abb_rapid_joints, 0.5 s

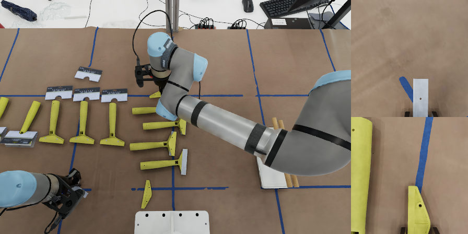R joints 37 -17 34 -68 114 -35, 608 38 12, 0 0 -100, 99 13 0, 38. L joints -13 -82 -118 -117 -97 40, 207 366 15, 0 0 -100, -85 53 0, 30. Camera 188 6 779, 36 -2 -93, -2 -100 2
T_ROB_R: MoveAbsJ [36.7,-16.9,34.1,-68.5,113.8,-34.7], vmax, fine, tool0;
T_ROB_R: g_MoveTo 38.0;
T_ROB_L: MoveAbsJ [-12.5,-81.7,-117.8,-117.0,-97.2,39.9], vmax, fine, tool0;
T_ROB_L: g_MoveTo 29.6;

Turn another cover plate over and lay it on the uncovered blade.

T_ROB_R: MoveAbsJ [36.7,-17.6,35.5,-69.2,113.9,-34.7], vmax, fine, tool0;
T_ROB_R: g_MoveTo 0.5;
T_ROB_L: MoveAbsJ [-12.4,-81.7,-117.7,-117.7,-97.1,39.6], vmax, fine, tool0;
T_ROB_L: g_MoveTo 0.1;
